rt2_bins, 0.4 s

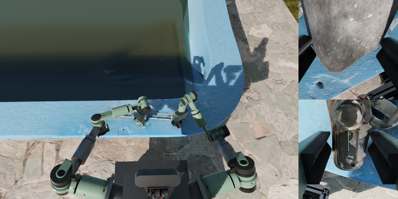R 465 -221 39, -6 -2 -100, 41 -91 -1, 39. L 484 97 41, -6 13 -99, -71 -71 -5, 62. Camera -86 40 1388, 50 -3 -87, -3 -100 1

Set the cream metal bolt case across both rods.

0 135 129 128 127 131 92 138 138 143 128 135 129 165 59
